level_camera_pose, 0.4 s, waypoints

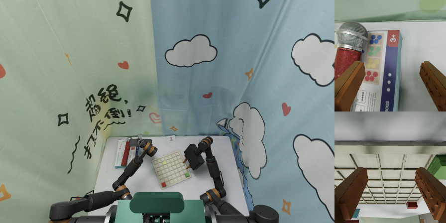R 105 1135 470, -45 88 -17, 36 0 -93, 40. L -229 1066 617, -27 81 52, 96 24 12, 46. Camera 1174, -2 76 64, 100 2 0
R526784368455588483536500407040 L443767404473581552596524512046

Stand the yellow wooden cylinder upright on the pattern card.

R526784368455588483536500407039 L465771392500576564600500499045
